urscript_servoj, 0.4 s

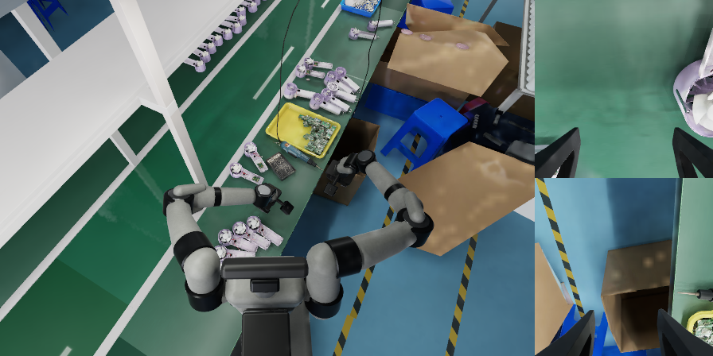R joints -66 65 -68 -91 -28 -35 -61, 438 -300 185, 8 -5 -100, 56 83 1, 42. L joints -64 22 -88 -104 -18 45 -66, 381 -8 93, 6 9 -99, -83 56 0, 63. Camera -134 -6 1245, 49 -1 -87, -2 -100 0
servoj([-1.1515, 1.1297, -1.1930, -1.5838, -0.4948, -0.6066, -1.0686]) # right
rq_move(136) # right
servoj([-1.1215, 0.3875, -1.5350, -1.8083, -0.3170, 0.7807, -1.1552]) # left
rq_move(77) # left

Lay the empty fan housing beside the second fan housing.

rq_move(134) # right
servoj([-1.1306, 0.3840, -1.6176, -1.9596, -0.3201, 0.9220, -1.1240]) # left
rq_move(64) # left
